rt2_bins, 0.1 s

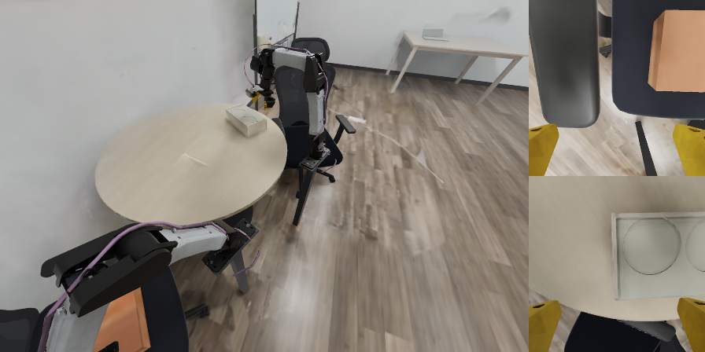R 374 -288 186, 14 21 -97, 97 -20 10, 93. L -14 746 -52, 3 18 -98, 96 -28 -2, 93. Camera -254 450 660, 42 -53 -74, -77 -64 2

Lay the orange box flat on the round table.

0 128 128 128 128 128 128 1 133 125 128 128 128 128 1
